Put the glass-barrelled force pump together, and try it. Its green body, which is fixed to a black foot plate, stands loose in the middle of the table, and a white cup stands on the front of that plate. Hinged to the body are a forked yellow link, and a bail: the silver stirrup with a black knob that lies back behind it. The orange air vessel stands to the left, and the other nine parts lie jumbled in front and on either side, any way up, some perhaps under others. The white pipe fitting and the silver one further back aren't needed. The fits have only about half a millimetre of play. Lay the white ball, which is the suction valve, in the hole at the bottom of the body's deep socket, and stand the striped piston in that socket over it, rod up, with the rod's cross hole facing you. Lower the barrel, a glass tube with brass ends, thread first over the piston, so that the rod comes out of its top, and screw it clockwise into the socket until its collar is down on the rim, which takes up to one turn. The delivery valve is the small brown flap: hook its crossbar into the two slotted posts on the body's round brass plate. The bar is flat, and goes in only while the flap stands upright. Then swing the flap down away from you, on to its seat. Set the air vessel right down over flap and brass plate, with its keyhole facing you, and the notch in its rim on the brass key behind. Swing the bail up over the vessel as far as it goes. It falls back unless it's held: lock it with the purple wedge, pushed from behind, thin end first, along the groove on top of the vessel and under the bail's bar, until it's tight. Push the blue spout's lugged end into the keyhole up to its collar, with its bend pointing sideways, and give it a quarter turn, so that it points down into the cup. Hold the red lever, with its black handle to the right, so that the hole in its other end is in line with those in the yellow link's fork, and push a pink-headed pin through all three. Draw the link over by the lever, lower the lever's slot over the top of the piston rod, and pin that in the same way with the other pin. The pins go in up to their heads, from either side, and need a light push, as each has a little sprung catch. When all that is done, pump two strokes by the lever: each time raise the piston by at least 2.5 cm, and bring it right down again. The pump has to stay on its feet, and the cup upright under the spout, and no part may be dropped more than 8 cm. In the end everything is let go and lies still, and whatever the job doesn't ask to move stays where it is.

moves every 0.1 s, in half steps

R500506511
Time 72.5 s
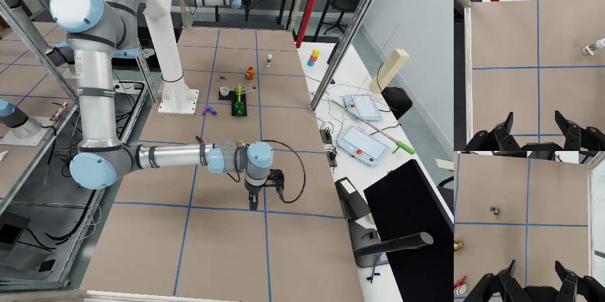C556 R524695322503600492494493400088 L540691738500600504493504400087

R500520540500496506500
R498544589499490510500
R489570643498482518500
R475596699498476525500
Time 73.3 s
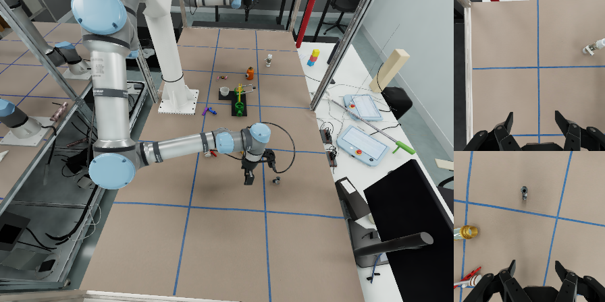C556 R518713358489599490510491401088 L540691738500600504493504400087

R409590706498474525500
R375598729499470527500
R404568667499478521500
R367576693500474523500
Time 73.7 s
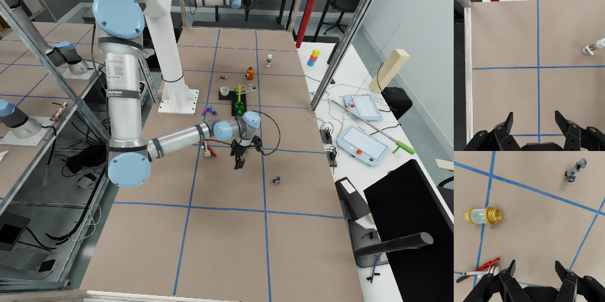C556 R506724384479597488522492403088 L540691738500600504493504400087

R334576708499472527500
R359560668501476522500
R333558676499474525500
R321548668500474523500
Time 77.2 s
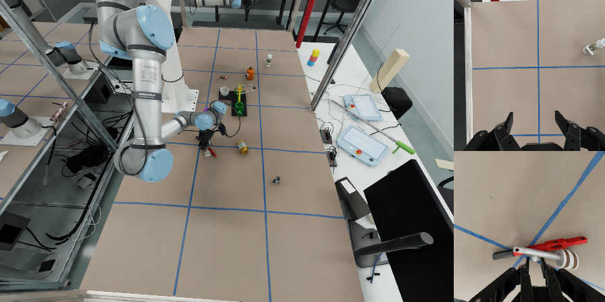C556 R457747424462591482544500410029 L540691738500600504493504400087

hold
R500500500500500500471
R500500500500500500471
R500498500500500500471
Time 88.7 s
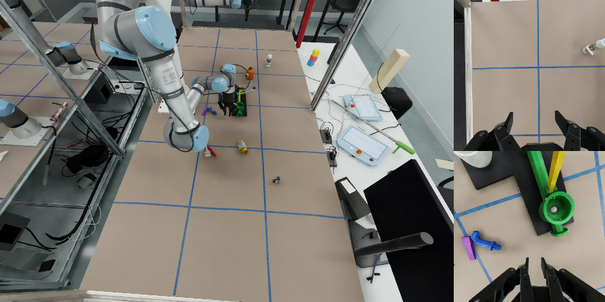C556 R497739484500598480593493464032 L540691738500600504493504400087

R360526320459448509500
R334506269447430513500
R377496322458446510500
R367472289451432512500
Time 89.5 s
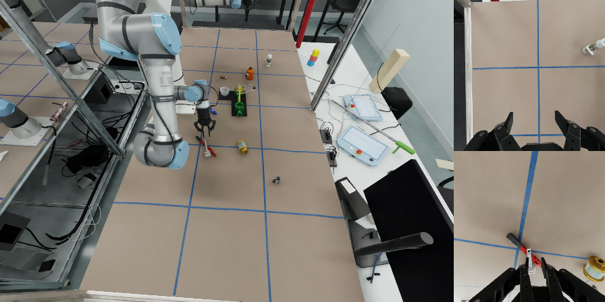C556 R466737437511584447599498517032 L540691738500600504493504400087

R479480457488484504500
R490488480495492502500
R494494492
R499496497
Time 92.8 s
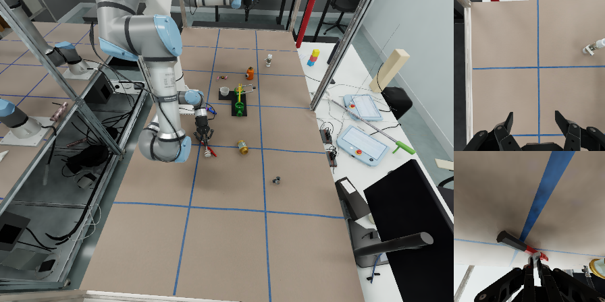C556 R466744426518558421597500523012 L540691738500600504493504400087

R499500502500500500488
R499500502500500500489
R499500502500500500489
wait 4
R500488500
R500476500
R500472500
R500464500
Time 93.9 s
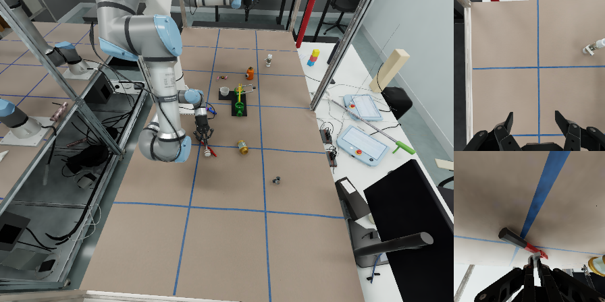C556 R466743426518558420597500522012 L540691738500600504493504400087

R500458500
R501454498
R501450498
R501454498
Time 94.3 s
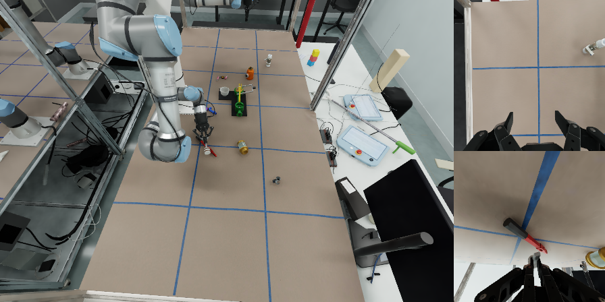C556 R466738426518558421597500523012 L540691738500600504493504400087

R501454498
R503452499
R503452499
R503450499
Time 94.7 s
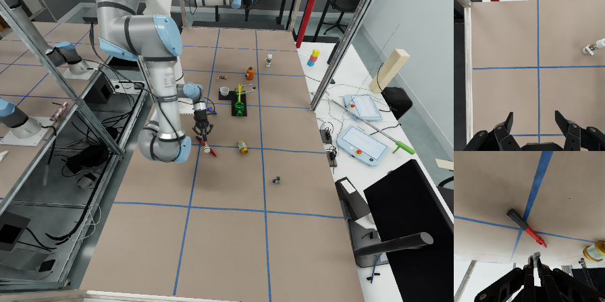C556 R465732426518558420597500522012 L540691738500600504493504400087

R503454499
R503464499
R503476499
R502486501
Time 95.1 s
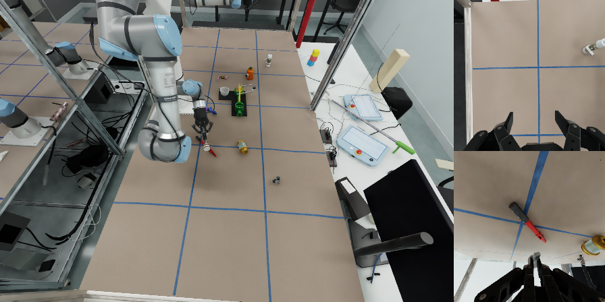C556 R465728426518558420597500522012 L540691738500600504493504400087

R502492501
R502496501
hold
hold
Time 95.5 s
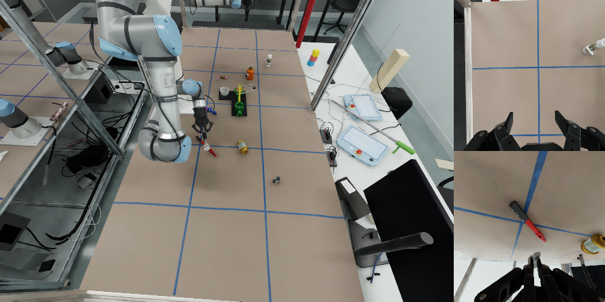C556 R466727426518558421597500523012 L540691738500600504493504400087

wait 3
R501502503
R505504510504504495490
R512506521508508488490
R519510535514514478490
R527512550520518467490
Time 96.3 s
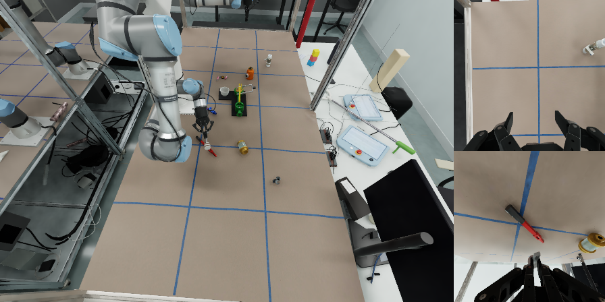C556 R467727428519560422598495520012 L540691738500600504493504400087

R536514566527524459490
R545514582533530450490
R555514596539536444490
R563512610545544440490
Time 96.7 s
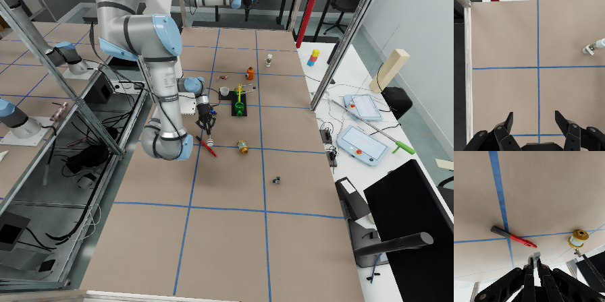C556 R471729436522564427597477509012 L540691738500600504493504400087

R569508620549548435490
R577504629555554430490
R582498638560558428490
R589490644564564427490
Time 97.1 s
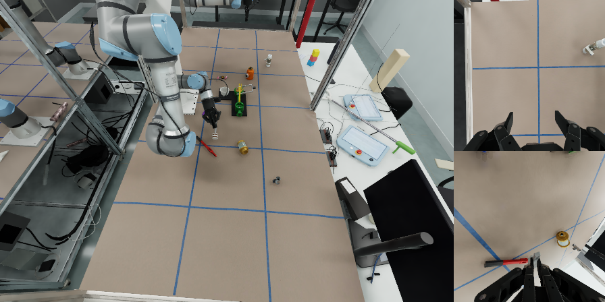C556 R480730450527572436586453483012 L540691738500600504493504400087

R593482650566566428490
R596474653570570429490
R598466654572572430490
R599458652573572433490
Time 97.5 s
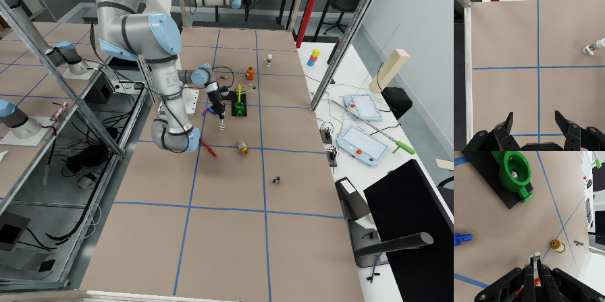C556 R491728468534579449560440446012 L540691738500600504493504400087

R598450648573572437490
R596444643574570442490
R591440637575570446490
R588436629573566452490
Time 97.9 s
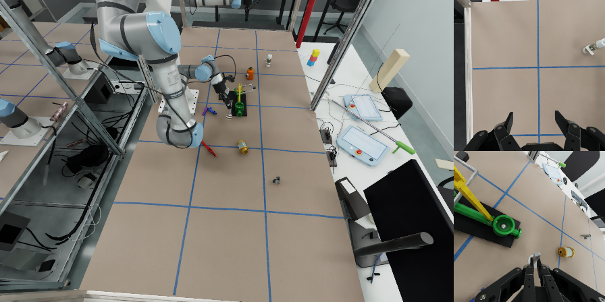C556 R502722486543583463524450417012 L540691738500600504493504400087

R582436621569562455490
R575436610565558462490
R569438597559552466490
R561442585552546472490
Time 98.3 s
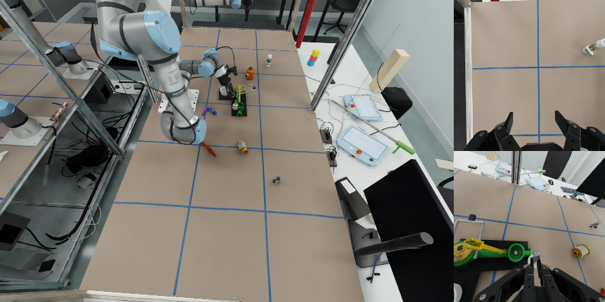C556 R513713502551583476491478403012 L540691738500600504493504400087

R551448571545540476490
R540458555536532481490
R528470540526522486490
R518480526518514492490
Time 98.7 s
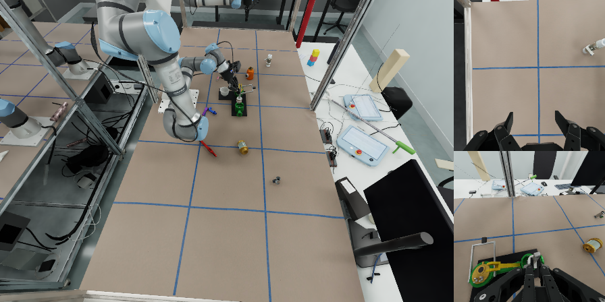C556 R518708509555582482476495403012 L540691738500600504493504400087

R512490515510508495490
R506494506505504498490
R503498503
hold
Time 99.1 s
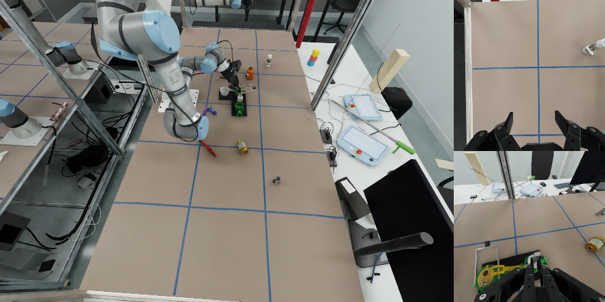C556 R519707510556581483474498404012 L540691738500600504493504400087

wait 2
R500512500
R500524500
R500530500
R498538499
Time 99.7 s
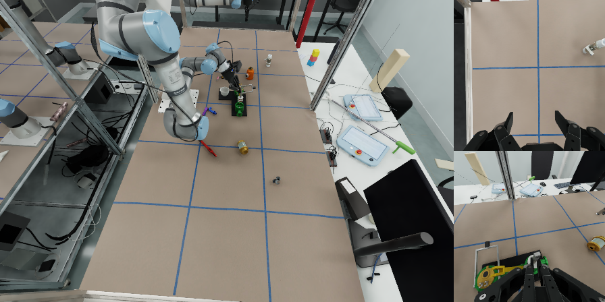C556 R520709511556581484473499404012 L540691738500600504493504400087

R496544499
R496542499
R496544499
R497548497
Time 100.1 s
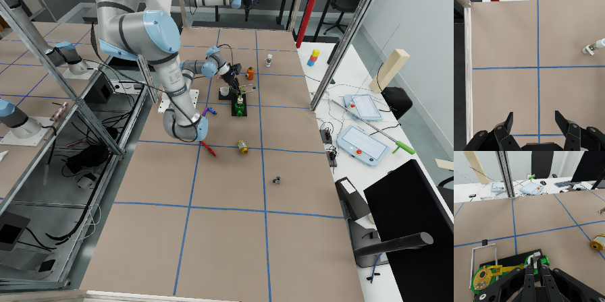C556 R520713511556581484473499404012 L540691738500600504493504400087

R497544497
R497546497
R496546499501500503490
R496542499
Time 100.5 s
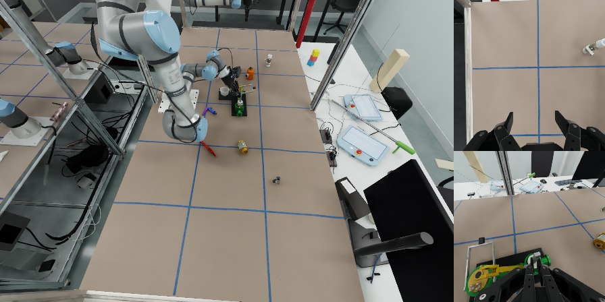C556 R520718510556581484473499404012 L540691738500600504493504400087

R496538499
R496534499
R494526498499500502516
R494518498499500502516
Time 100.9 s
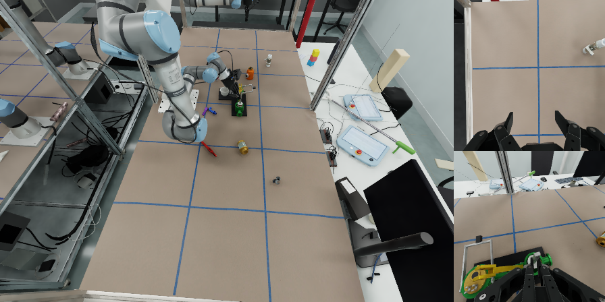C556 R520722511555582484473499404012 L540691738500600504493504400087

R494512498499500502516
R494508498499500502516
R494506498499500502507
R496506499
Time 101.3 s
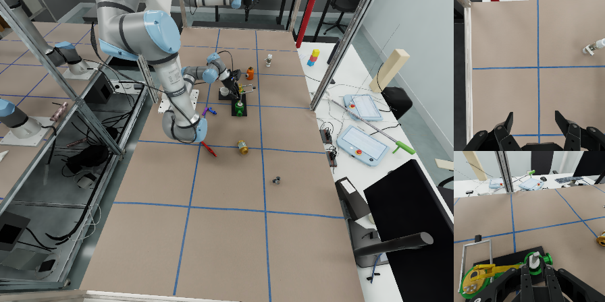C556 R520722510555582484473499404028 L540691738500600504493504400087

R496506499
R496504499
hold
hold
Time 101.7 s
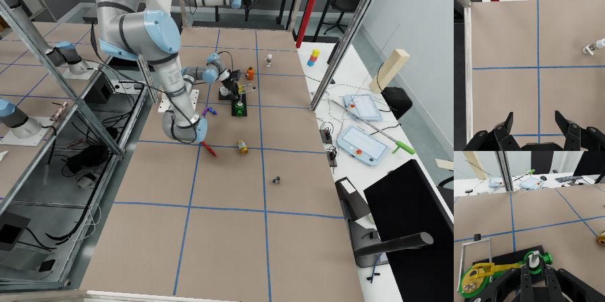C556 R519723510555582484473499404028 L540691738500600504493504400087

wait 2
R495488502
R488478504
R483468507
R485470507
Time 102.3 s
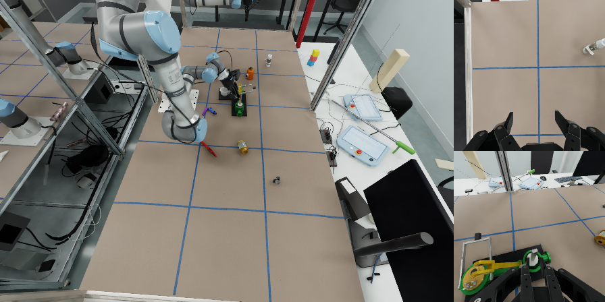C556 R518722510554582483473498404028 L540691738500600504493504400087

R484466509
R484462509
R484456509
R484452509
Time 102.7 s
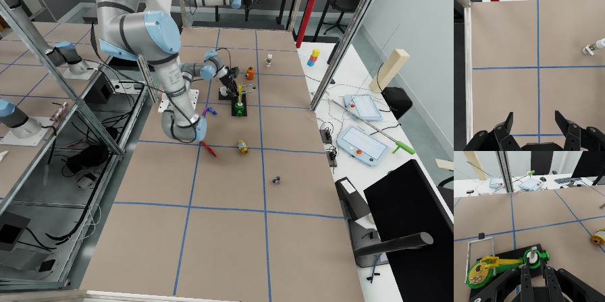C556 R516718511554582483473498404028 L540691738500600504493504400087

R484450509
R489462507
R494472506
R496482505
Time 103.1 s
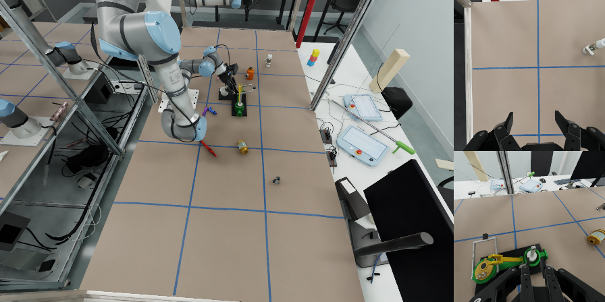C556 R514713511554582483473498404028 L540691738500600504493504400087

R499488504
R501492504
R501494504
R501496503
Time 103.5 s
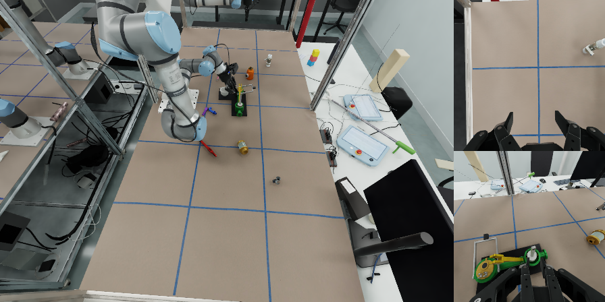C556 R514713511554582483473498404028 L540691738500600504493504400087

R501496503
hold
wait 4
R497506490500504500500
R489516471501518503500
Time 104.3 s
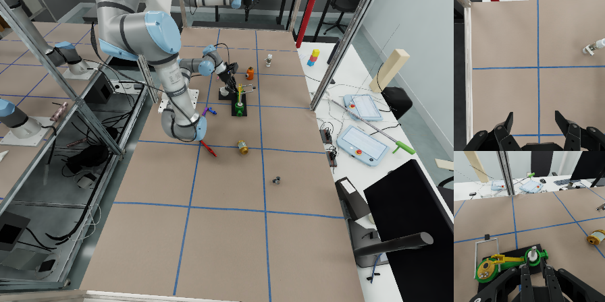C556 R514712512555582484473499404028 L540691738500600504493504400087

R480530442502534505500
R468544412502552507500
R460550392502564507500
R459546388501568504500
